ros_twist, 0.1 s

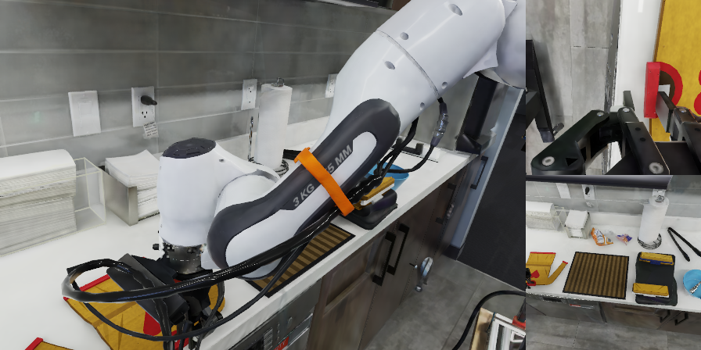R 507 328 29, -1 -1 -100, 100 -7 -1, 28. Camera 181 638 538, 52 -75 -41, -79 -60 11

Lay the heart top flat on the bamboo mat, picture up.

twist: {linear: {x: -0.002, y: -0.002, z: 0.007}, angular: {x: 0.03, y: 0.04, z: -0.05}}
gripper: {position: 0.020}
